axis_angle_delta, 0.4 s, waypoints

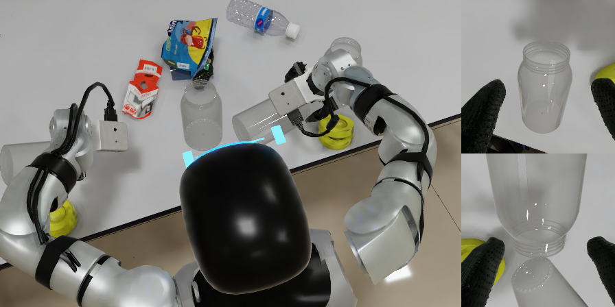R 397 -210 73, 38 13 -92, 89 22 40, 74. L 374 224 106, 41 14 -90, -91 15 -39, 73. Camera -213 107 967, 50 -15 -85, -28 -96 0

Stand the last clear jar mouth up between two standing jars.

right position: 1.0 -0.6 -3.2; rotation: -1.00 -0.04 0.01 1.8; gripper: 7.4
left position: 0.0 0.0 0.0; gripper: 7.4
